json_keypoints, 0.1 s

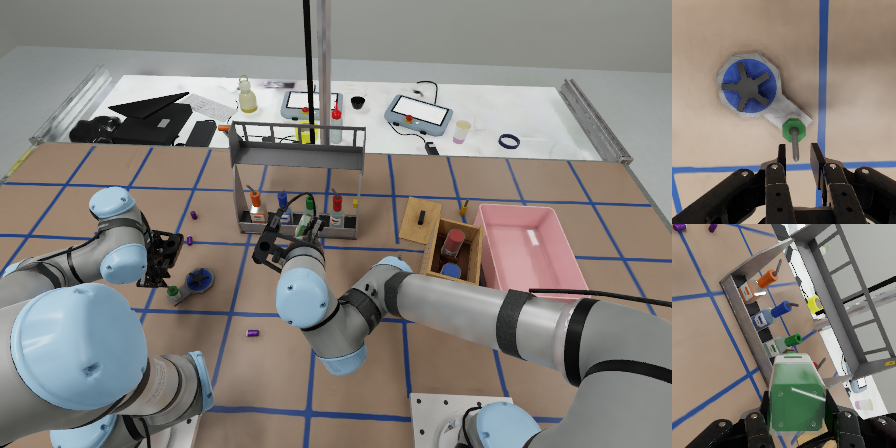R 376 13 297, 81 7 -58, 56 -41 72, 47. L 355 406 106, 0 1 -100, -100 2 0, 26. Camera -110 -63 949, 63 1 -78, 4 -100 1
{"right": {"points": [279.1, 4.5, 366.6, 357.7, 26.9, 272.5, 395.0, -0.4, 321.0]}, "left": {"points": [355.5, 404.7, 225.7, 332.1, 406.3, 105.8, 377.7, 405.3, 105.6]}}

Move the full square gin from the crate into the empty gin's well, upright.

{"right": {"points": [277.8, 3.9, 365.2, 367.9, 17.8, 286.2, 382.3, 7.3, 305.0]}, "left": {"points": [358.4, 400.8, 225.0, 333.4, 399.1, 105.4, 379.0, 398.9, 104.6]}}
